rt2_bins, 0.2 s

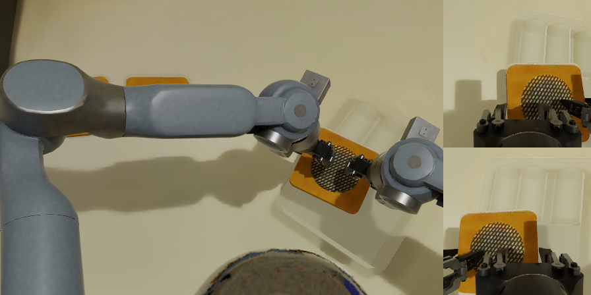R 425 -213 105, 31 5 -95, -40 -90 -18, 51. L 463 -121 106, 16 -28 -95, -46 -87 18, 53. Camera 21 34 1128, 40 3 -91, 6 -100 0

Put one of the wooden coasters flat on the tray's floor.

0 108 113 124 128 129 115 130 111 111 124 128 127 116 130
